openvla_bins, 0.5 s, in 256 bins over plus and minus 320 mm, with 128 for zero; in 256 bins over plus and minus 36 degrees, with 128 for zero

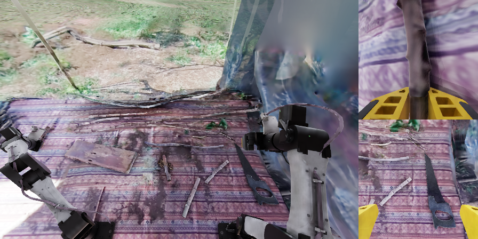R 319 93 613, 0 18 98, 100 1 0, 94. L -887 148 955, -36 10 93, 88 36 31, 16. Camera 838, 0 -64 -77

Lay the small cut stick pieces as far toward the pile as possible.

128 128 128 128 128 128 255 128 126 124 129 128 129 108
